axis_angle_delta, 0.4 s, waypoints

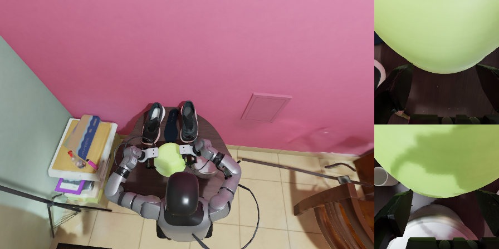R 294 0 124, -5 51 -86, 99 12 1, 80. L 269 170 127, 9 -53 -84, -99 -15 -1, 80. Camera -105 9 1205, 49 -1 -87, 2 -100 2

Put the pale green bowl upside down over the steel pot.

right position: -0.6 -0.4 2.5; rotation: 0.85 -0.05 0.53 4.7; gripper: 8.0
left position: 0.1 -4.0 1.7; rotation: -0.45 -0.11 -0.89 5.5; gripper: 7.9
